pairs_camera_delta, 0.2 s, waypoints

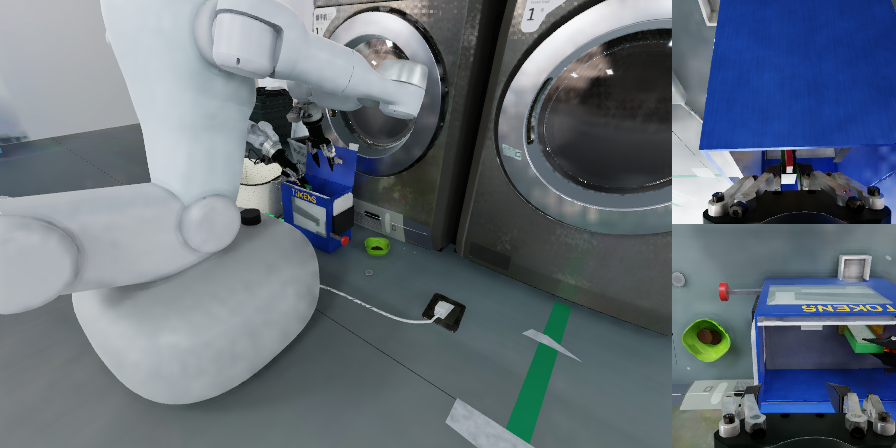R -38 -204 1166, 20 71 67, -77 -31 56, 60. L -115 -143 1292, 65 74 -20, 64 -38 67, 13. Camera 728, 0 -87 -49

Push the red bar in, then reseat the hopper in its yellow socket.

R: position x=+0 y=+0 z=+0 rotation rx=+0.0 ry=+0.0 rz=-0.1 | L: position x=+0 y=+4 z=+2 rotation rx=+0.0 ry=-0.2 rz=+0.3 grip=-13
